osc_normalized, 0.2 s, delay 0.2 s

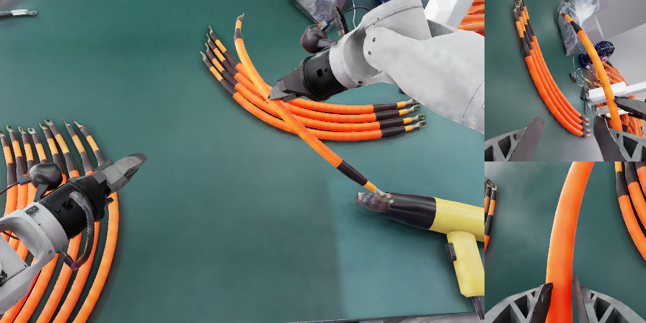R 592 -56 199, 27 59 -76, 47 -77 -44, 18. L 458 185 207, 73 -61 -30, -3 -48 88, 41. Camera 106 30 804, 50 -3 -86, -6 -100 0

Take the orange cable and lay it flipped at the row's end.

[-0.073, 0.132, 0.067, 0.211, 0.067, -0.177, 1.00, 0.058, -0.073, 0.061, -0.256, -0.004, 0.018, -0.03]
